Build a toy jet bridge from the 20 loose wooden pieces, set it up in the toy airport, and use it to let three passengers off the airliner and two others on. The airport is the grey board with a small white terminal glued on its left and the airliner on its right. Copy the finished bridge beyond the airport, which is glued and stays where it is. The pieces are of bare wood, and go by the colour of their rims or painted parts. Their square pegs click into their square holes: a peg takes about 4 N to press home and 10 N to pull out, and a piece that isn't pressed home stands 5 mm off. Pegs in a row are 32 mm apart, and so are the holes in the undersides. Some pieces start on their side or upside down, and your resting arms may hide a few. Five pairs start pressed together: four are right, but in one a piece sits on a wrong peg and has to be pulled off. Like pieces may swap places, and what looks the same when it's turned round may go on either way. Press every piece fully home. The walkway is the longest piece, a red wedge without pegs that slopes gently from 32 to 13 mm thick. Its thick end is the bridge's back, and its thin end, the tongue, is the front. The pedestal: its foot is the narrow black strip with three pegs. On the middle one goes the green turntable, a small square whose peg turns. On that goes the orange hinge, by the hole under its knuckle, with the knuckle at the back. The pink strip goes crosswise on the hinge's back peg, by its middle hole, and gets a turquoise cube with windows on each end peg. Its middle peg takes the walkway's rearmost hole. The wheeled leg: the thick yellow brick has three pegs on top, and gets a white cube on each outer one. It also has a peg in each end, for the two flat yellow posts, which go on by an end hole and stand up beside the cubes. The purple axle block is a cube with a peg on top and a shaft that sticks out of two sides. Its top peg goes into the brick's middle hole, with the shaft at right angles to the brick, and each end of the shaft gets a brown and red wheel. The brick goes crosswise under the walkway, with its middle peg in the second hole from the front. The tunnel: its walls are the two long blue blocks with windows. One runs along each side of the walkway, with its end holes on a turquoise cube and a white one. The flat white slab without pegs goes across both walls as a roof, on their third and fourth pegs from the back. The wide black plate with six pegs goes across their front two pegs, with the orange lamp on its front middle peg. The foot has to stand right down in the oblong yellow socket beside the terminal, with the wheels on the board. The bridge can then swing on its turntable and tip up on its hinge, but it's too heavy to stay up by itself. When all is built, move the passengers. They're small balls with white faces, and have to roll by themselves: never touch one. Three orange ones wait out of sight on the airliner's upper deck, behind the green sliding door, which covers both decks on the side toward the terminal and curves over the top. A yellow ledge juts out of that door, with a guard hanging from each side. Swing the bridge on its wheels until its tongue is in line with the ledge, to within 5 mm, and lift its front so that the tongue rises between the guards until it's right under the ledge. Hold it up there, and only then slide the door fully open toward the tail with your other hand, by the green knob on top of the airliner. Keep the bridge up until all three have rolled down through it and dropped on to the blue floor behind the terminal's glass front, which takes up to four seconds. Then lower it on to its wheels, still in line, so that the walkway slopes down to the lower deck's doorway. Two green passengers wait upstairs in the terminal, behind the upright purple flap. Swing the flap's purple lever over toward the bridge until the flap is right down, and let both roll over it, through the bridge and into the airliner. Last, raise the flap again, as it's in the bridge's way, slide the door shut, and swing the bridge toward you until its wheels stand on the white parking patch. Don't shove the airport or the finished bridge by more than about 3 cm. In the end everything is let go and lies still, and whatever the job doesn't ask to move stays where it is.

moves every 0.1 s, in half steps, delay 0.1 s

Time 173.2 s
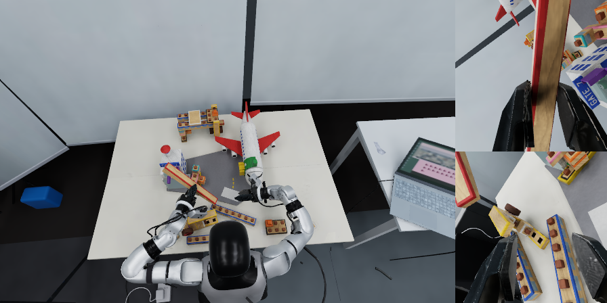C559 R499755345406535505529570565051e562734307 L455725346523530592443581488022e413716269

L494478534518506506490
L492486537518506506490
L487506525
L485512521501498498490
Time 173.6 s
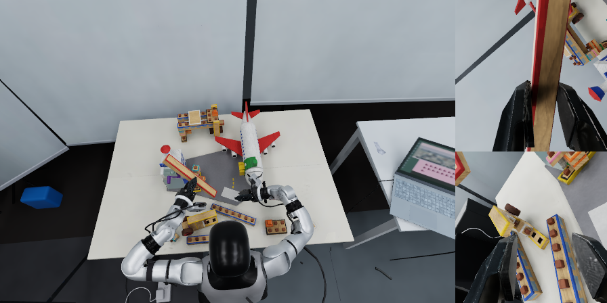C559 R499755345406535505529570565051e562734307 L456718351528518594440580502022e414715271

L486502520503498495490
L487496522507498492490
L484498519504498493490
L487498518507498492490
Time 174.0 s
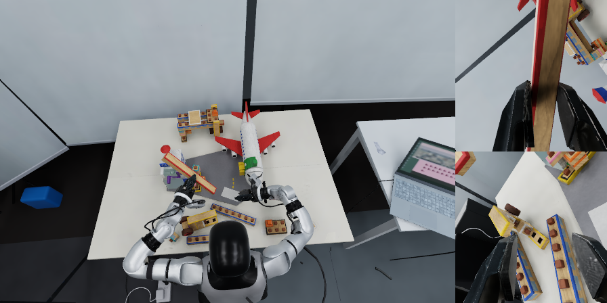C559 R499755345406535505529570565051e562734307 L455718354529514595442581506022e414718273

L487496518506498494490e500520507
L487494518507498492490
L487496513
L491500507
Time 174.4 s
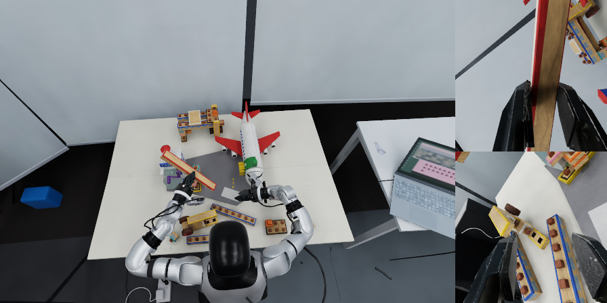C559 R499755345406535505529570565051e562734307 L454717356530509595445583509022e414721275

L494500503
L495502501
L495502501
L495502501
L495502501
L495500501
L496500502
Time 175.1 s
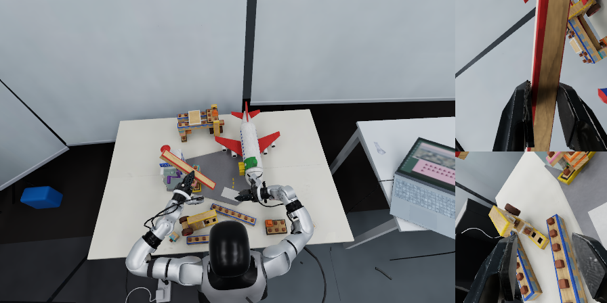C559 R499755345406535505529570565051e562734307 L453717357529509595445583509022e414722275

hold
hold
hold
hold
R500498500514504492485
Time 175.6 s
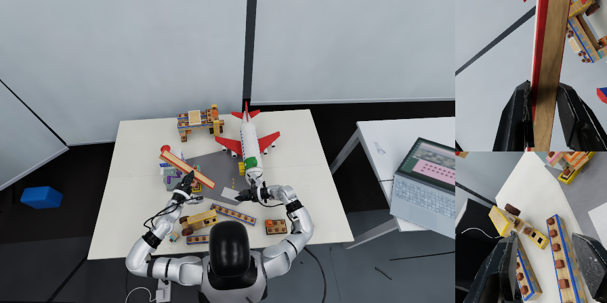C559 R499755345406535505529570565051e562734306 L453717357529509595446583509022e414722275

R500498500527508486485
R495492497538510483490
R490486497541508485500
R490484497542508483500
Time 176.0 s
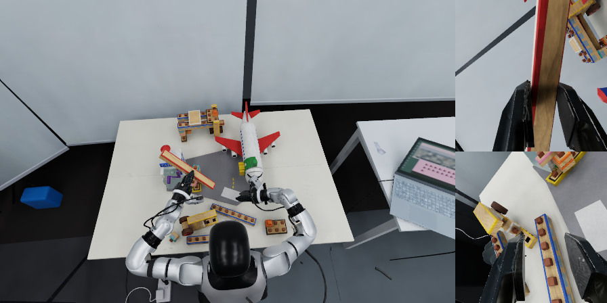C559 R500756345411542515539557572037e565734303 L453717357529509595446583509022e414721275

R490486497544508484500
R489488496544506484500
R490490494546506485500
R488490493546504485500
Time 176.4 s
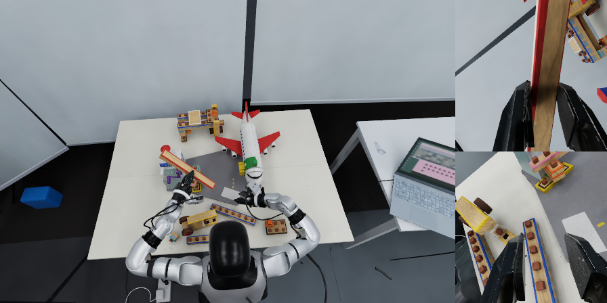C559 R499755344416546529547535581036e567735299 L453717357529509595446583509022e414721275

R487490490546504485500
R486490489548502486500
R487492487548502486500
R488492486548502486500
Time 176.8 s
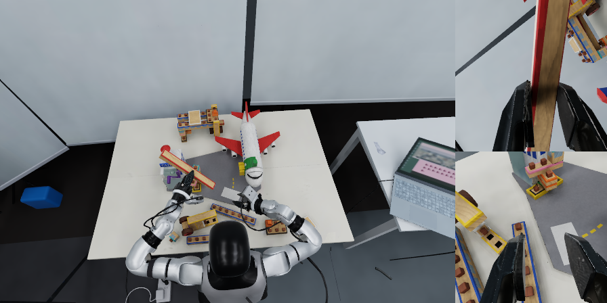C559 R497754343421544542551509586036e569737296 L453717357529509595446583509022e414722275

R485496482545500487500
R482496480547498488500
R482496480546496490500
R480496479546494490500
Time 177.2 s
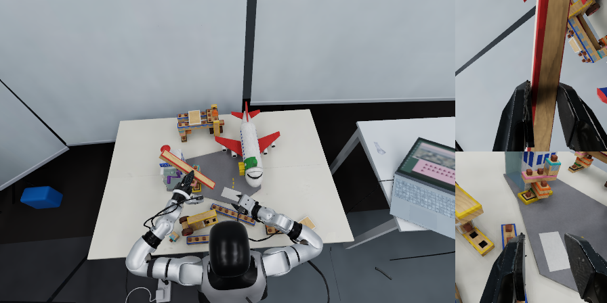C559 R496754341425538553551482584036e569738293 L453717357529509595446583509022e414722275

R481496477546492490500
R479496476546490493500
R480496474546490493500
R479496473545488494500
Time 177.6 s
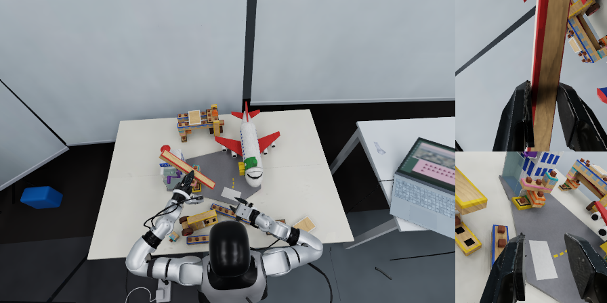C559 R494754339425528560546457578036e569740290 L453717357529509595446583509022e414722275

R478494471545484494500
R476496470544482496500
R480500472543482495500
R481500470543480495500
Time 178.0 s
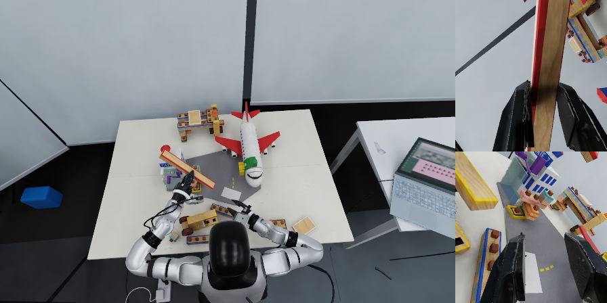C559 R491753336421515560538436566036e570741288 L453717357529509595446583509022e414722275

R480500467541478497500
R480502467540476496500
R480502467538476495500
R479500464537474496500
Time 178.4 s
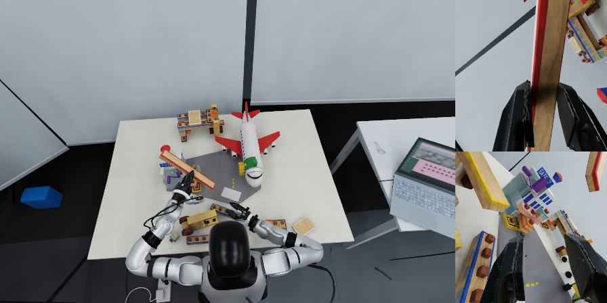C559 R489753333416504553529420552036e570741288 L453717357529509595446583509022e414722275

R479500464537472496500
R479502462536468498500
R479502462533468499500
R479504462529466498500
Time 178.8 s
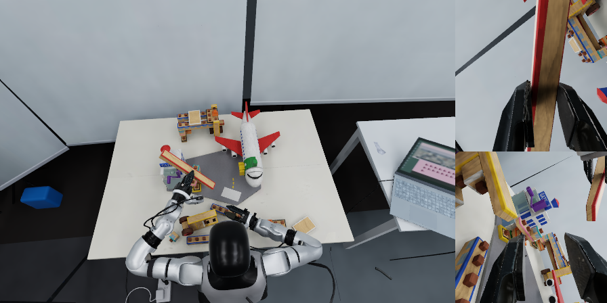C559 R487752330408496540520408535036e569741290 L453717357529509595446583509022e414722275

R479504462529464498500
R479506462527462497500
R481510461525462496500
R485514463524462495500
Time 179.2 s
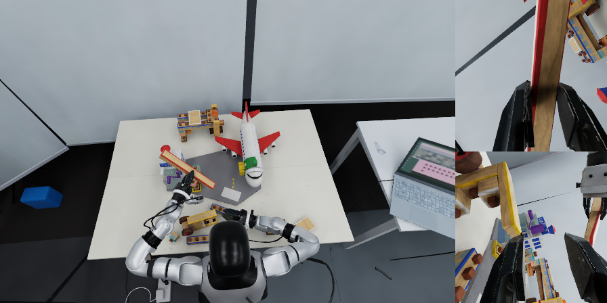C559 R483752326402492520512403519036e567741295 L453717357529509595446583509022e414722275

R485516466522460494500
R488522470519458495500
R490528471516458493500
R494536475512458491500
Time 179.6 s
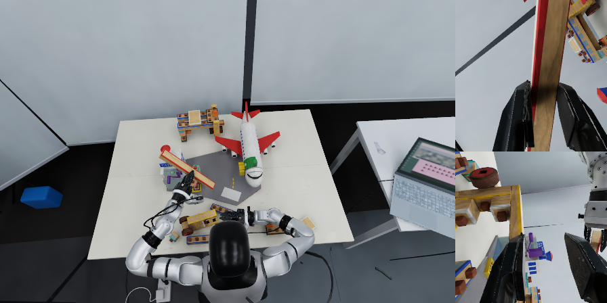C559 R481753322400494497506400506036e563740301 L453717357529509595446583509022e414722275

R496536479510462492500
R499532483504470493500
R497524489501480494500
R491516492500486496500
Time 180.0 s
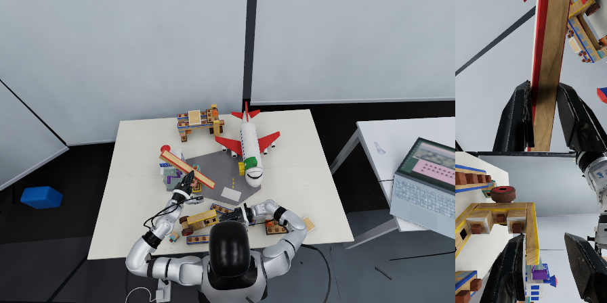C559 R480758320403499477501400499036e557740308 L453717357529509595446583509022e414722275

R486510496499488497500
R483510497499490497500
R485510498501490498500
R489508496500492500500
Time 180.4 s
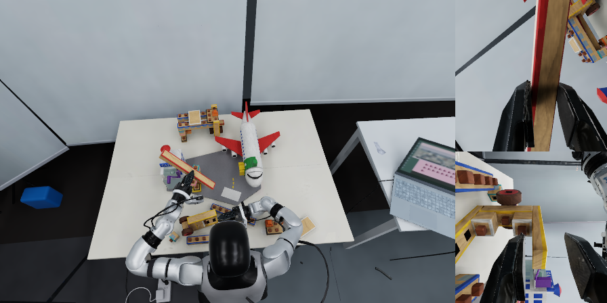C559 R478759321404502472499400497036e553740311 L453717357529509595446583509022e414722275

R494504494
R497502494
R495500492
R495500492
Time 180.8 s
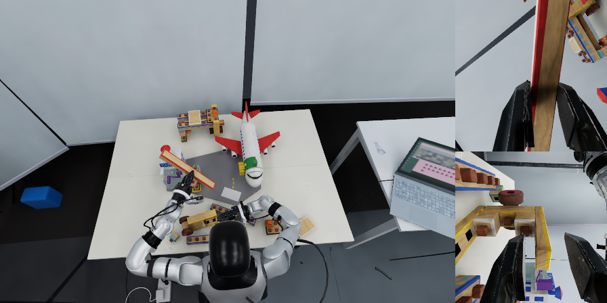C559 R478760321405502470499400497036e551740312 L453717357529509595446583509022e414722275

R495498492
R497498494
R498498496
R499498497
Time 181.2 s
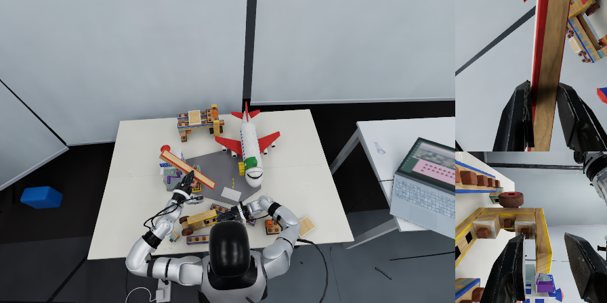C559 R477760321405502469499400497036e551740312 L453717357529509595446583509022e414722275

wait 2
R481498509
R460498520
R452500530496502500500
R457504530497504498500
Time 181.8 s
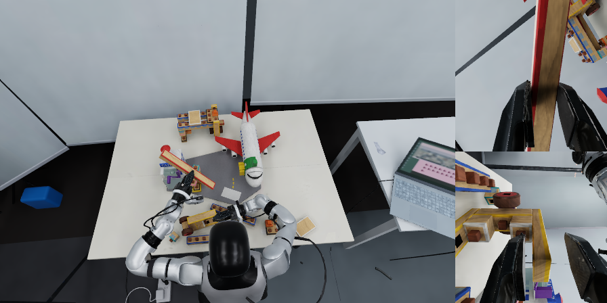C559 R472759322406501467500400497036e547740314 L453717357529509595446583509022e414722275

R470504524
R477504519
R490504513
R496504507
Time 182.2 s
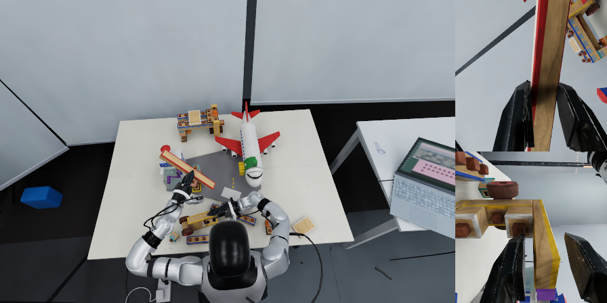C559 R466759325405500468500400499036e540740316 L453717357529509595446583509022e414722275

R501504505
R501502503
R501502503498500499470
R501502503500500500470
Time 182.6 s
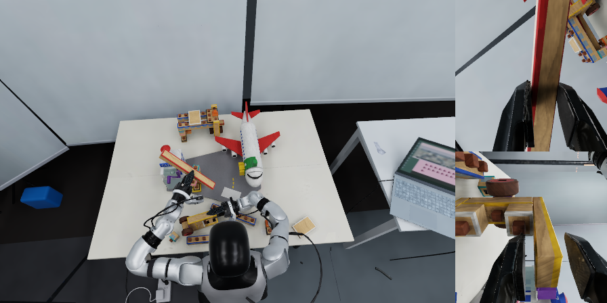C559 R466760325405500469500400499031e540740316 L453717357529509595446583509022e414722275

R501502503500500500482
R500500500500500500491
R500500500500500500491
R500500500500500500491
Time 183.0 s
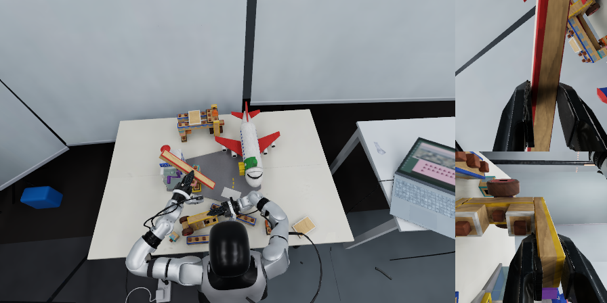C559 R466760326405500469500400499016e540740317 L453717357529509595446583509022e414722275

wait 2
R500470500500502500490
R500440500
R500440500
R496424502500516504490
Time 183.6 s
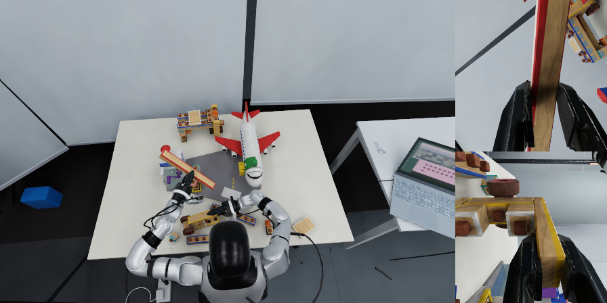C559 R467757326405505470495400498016e543739316 L453717357529509595446583509022e414722275

R497420505501530503490
R502414513499542502490
R497416510498542503490
R501432514496542500490
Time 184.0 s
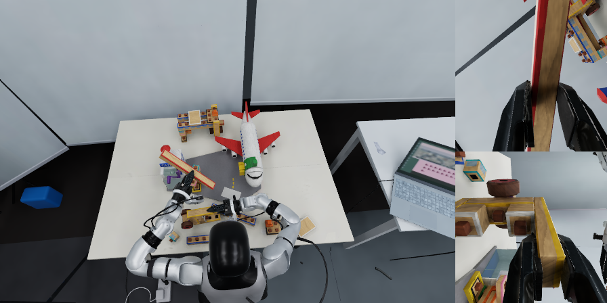C559 R468748327401509487491400499016e552738313 L453717357529509595446583509022e414722275

R506446522494544499490
R510460527491544499490e522514474
R512470530489544498490e513520478
R514476536488542497490
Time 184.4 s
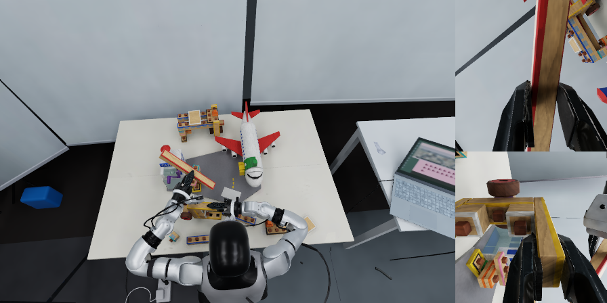C559 R469742330402514511487401507016e558738308 L453717357529509595446583509022e414722275

R515478537488540497490
R516484535483540497490
R517488534481540496490
R517488534480538498490
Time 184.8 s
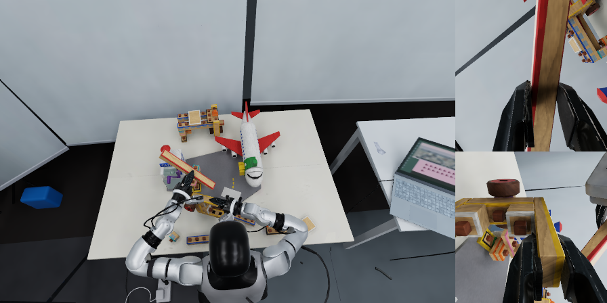C559 R471741336408521533485403520016e558740307 L453717357529509595446583509022e414722275

R519488535479538497490
R518486536478536498490
R519486535476536497490
R521490536473536498490
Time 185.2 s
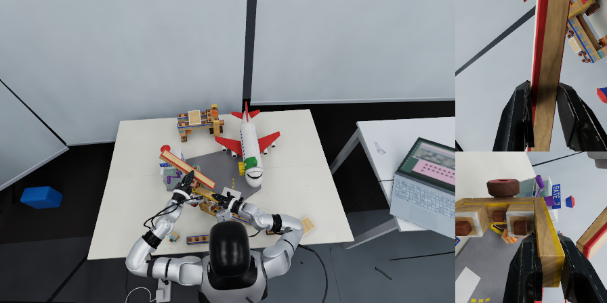C559 R474742341417531546487409539016e554741309 L453717357529509595446583509022e414722275

R522492534473534498490
R522494534470532499490
R522494534469532498490e461490523
R521492536468530499490e461486523
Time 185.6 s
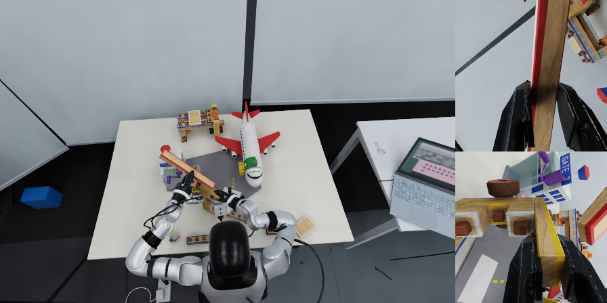C559 R476742345427544552492418557016e547740314 L453717357529509595446583509022e414722275

R526492543469534501490
R526488546469532501490
R523492539466528503490
R523494537463526504490
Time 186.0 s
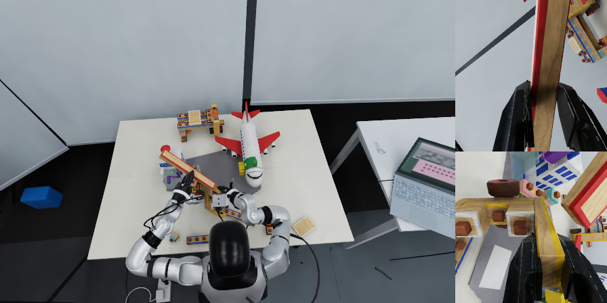C559 R479742349437557552500433574016e541736318 L453717357529509595446583509022e414722275

R521494536463524504490
R518494536463522504490
R517496534460522504490
R517496531460520504490
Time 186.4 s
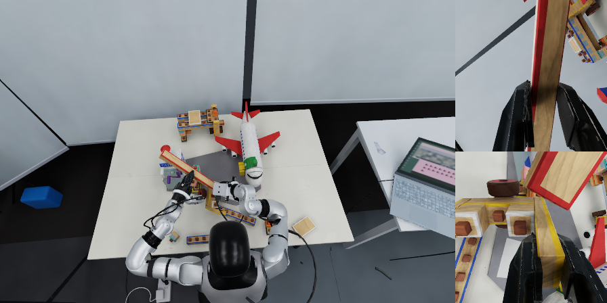C559 R482743354442569544510452587016e538731321 L453717357529509595446583509022e414722275

R514494527460518504490
R514496524460518504490
R510496522460516504490
R509498517459514506490
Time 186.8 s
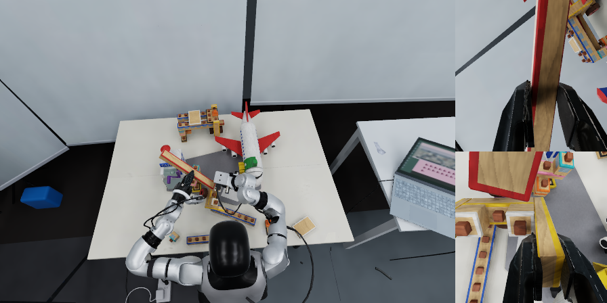C559 R483743357445578531519476595016e535725323 L453717357529509595446583509022e414722275

R506498513461512507490
R504500509461512507490 L521520492
R503498506461510507490 L541540482
R503498506474508505490 L541538482
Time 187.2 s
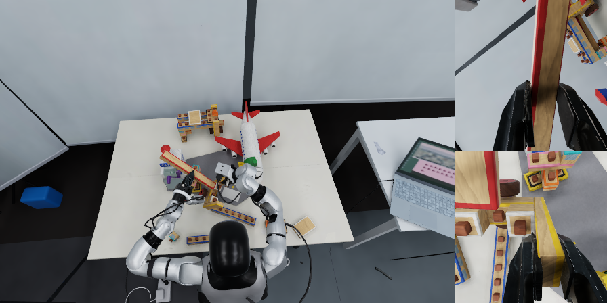C559 R484743359444582515527500596016e532721324 L455719357529509595446584508022e414723276

R504500505487504502490 L538538483
R502498504e507482500 L531540486
R502496504e510480499 L530534488
R502496501 L526528488
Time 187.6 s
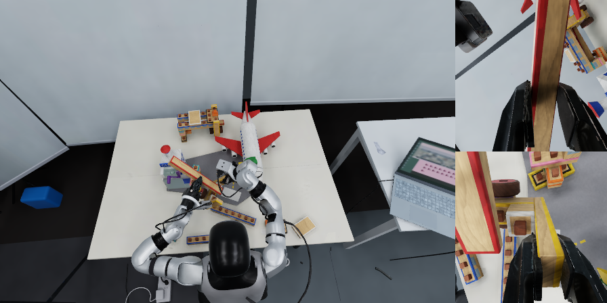C559 R484743359443582509529509595016e531718324 L461726354529509595446584508022e415730278

R501498503 L523526488
R503494506 L523524488
R502494504 L518520490
R502496504 L515518490
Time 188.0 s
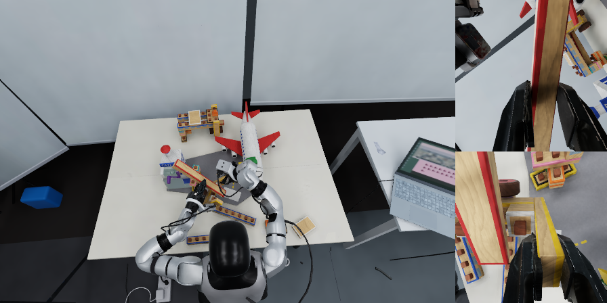C559 R484743359443582509529510595016e532717324 L464730353528509596446583508022e417734280

R502498504 L515514490e508524498
L515514490e508526498
L517512491
L514506492
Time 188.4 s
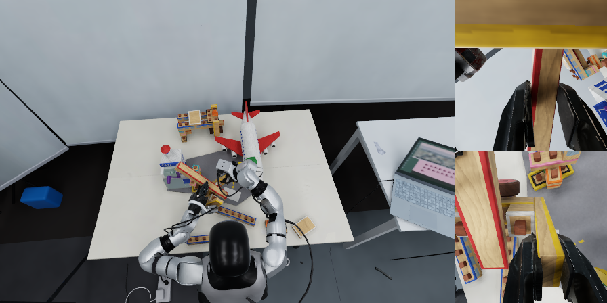C559 R484743359444582510529509595016e532716324 L466733352528509596446584508022e418738280

Re505490499 L511506493
Re505490499 L509506493
L509504493
R498504496 L508502495
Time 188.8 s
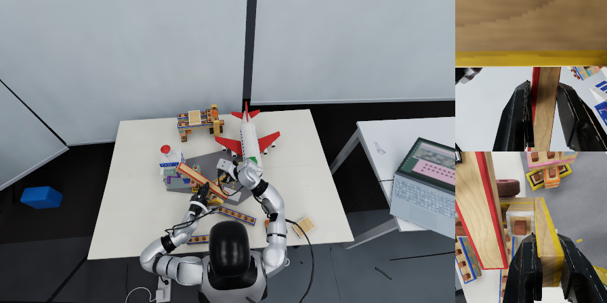C559 R485742360444582510529508595016e533715324 L467733352528509596445583508022e419739280

L508502495
L506500494
L506500494
L505500496
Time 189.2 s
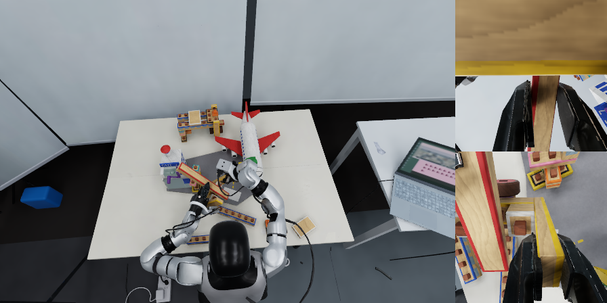C559 R485743359444582510529508595016e533715324 L467733351528509595445583509022e419739280

hold
hold
hold
hold
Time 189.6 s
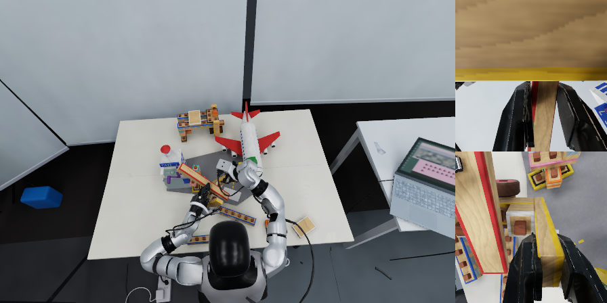C559 R485743359444582510529509595016e533715324 L468733351529509595445583509022e419739280

L495496501
L490492506502500501490
L488496505
L491502504
L491508504
L491506504
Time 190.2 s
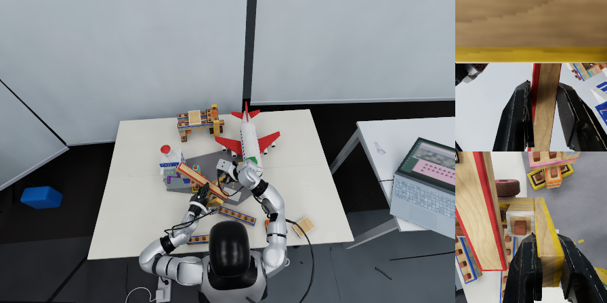C559 R485743359444582510529509595016e533715324 L467733351529508595446583510022e418739279

L491506504
L491504504
L492504505
L494504503
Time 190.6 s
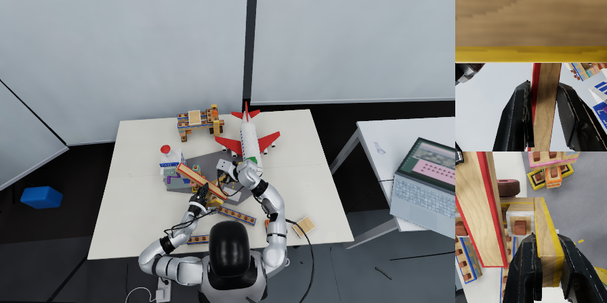C559 R485743359444582510529509595016e533715324 L466734351529508595446583510022e418739278

L494506503
L491508504
L488510505
L486514504e500508488
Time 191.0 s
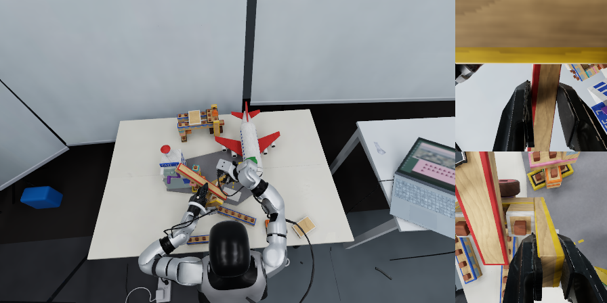C559 R485743359444582510529509595016e533715324 L465735352529508595446583510022e418739277

L488512505e502508489
L488512505
L488508505
L488510505
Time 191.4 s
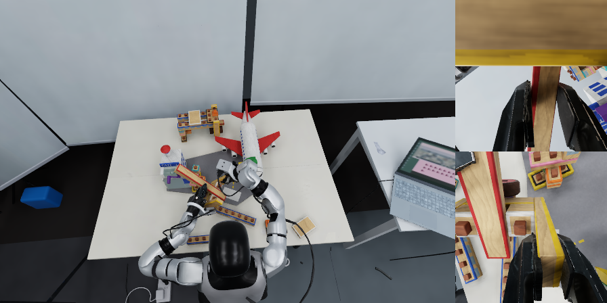C559 R485743359444582510529509595016e533715324 L464738352529508595446583509022e418740276

L491506504
L494502503
L495500501
L495500501
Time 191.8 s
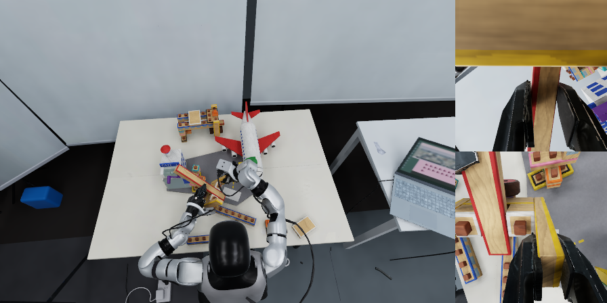C559 R485743359444582510529509595016e533715324 L463739352529508595446583510022e418740275

L496500502
hold
hold
hold
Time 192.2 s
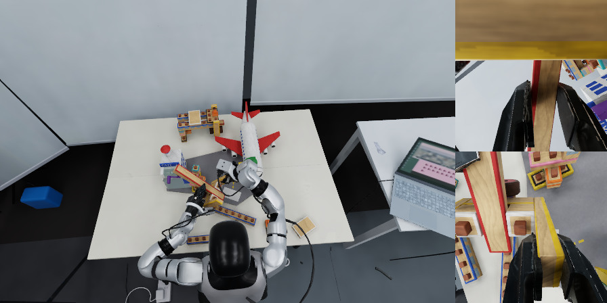C559 R485743359444582510529509595016e533715324 L462739352529508595445583509022e418739275

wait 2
L500500500
L498502499
L498504499
L496508500
L495510501
